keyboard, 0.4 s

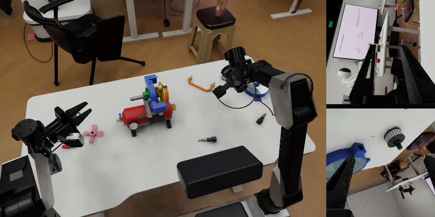R 294 703 633, 7 82 57, -64 -41 65, 86. L -260 591 410, 67 0 74, 11 99 -10, 30. Camera 805, 0 82 57, 100 0 0

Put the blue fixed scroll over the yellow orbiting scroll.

R> d42 f6 w5 e1 l11 x1 L> a13 f1 s15 k2 q5
